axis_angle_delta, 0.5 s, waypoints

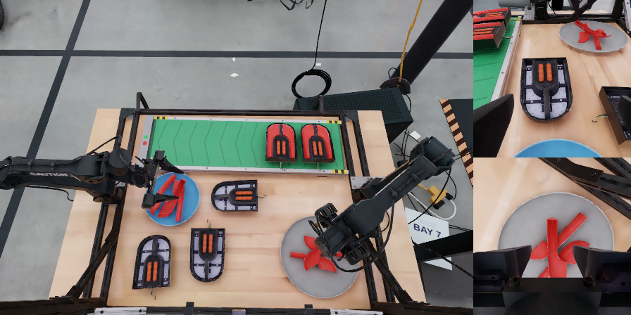R -154 -307 105, -5 -8 -99, -87 -49 9, 60. L -12 191 189, -9 -92 -37, -100 10 0, 79. Camera -299 3 1034, 41 1 -91, 1 -100 0

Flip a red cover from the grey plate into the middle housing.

right position: -0.1 0.0 -0.7; rotation: -0.95 -0.21 0.24 0.1; gripper: 5.5
left position: 0.1 0.0 -0.1; rotation: -0.67 0.40 0.63 0.2; gripper: 8.0
